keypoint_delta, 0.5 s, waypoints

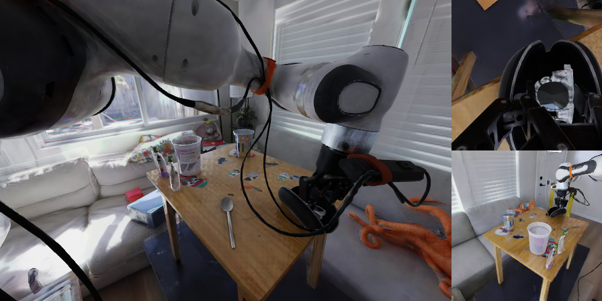R 217 308 343, -15 99 2, -96 -14 -24, 44. Camera 357, -1 38 92, 100 3 0

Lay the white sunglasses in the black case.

R495492495465496487542507507
